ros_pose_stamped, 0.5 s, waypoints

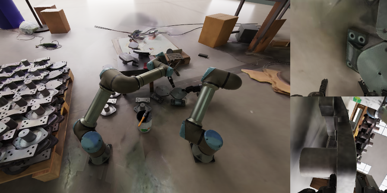R 599 -358 94, -10 99 -10, -37 6 93, 29. L 532 -226 222, -39 -45 -81, 92 -12 -37, 42. Camera -340 57 954, 71 -1 -71, -2 -100 0
right_pose: {position: {x: 0.5988, y: -0.3582, z: 0.0938}, orientation: {x: -0.174, y: 0.722, z: 0.663, w: 0.092}}
right_gripper: {position: 0.0289}
left_pose: {position: {x: 0.5320, y: -0.2261, z: 0.2218}, orientation: {x: 0.681, y: 0.662, z: -0.311, w: 0.029}}
left_gripper: {position: 0.0418}

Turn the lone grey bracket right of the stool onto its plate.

right_pose: {position: {x: 0.5805, y: -0.3557, z: 0.1177}, orientation: {x: -0.228, y: 0.719, z: 0.640, w: 0.148}}
right_gripper: {position: 0.0277}
left_pose: {position: {x: 0.5321, y: -0.2261, z: 0.2220}, orientation: {x: 0.681, y: 0.662, z: -0.310, w: 0.029}}
left_gripper: {position: 0.0422}
